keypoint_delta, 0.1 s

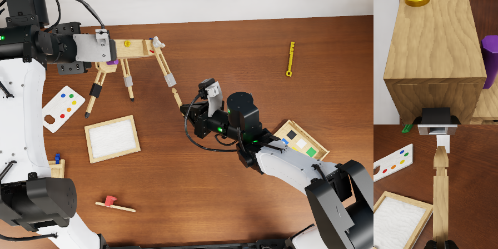R -4 747 338, -80 35 48, 60 46 66, 7. L -216 605 424, 31 79 53, 8 53 -84, 14. Camera 896, 0 93 37, 100 0 0

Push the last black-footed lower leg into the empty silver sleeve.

R496491507504499508496492500 L500500500499492512502507488
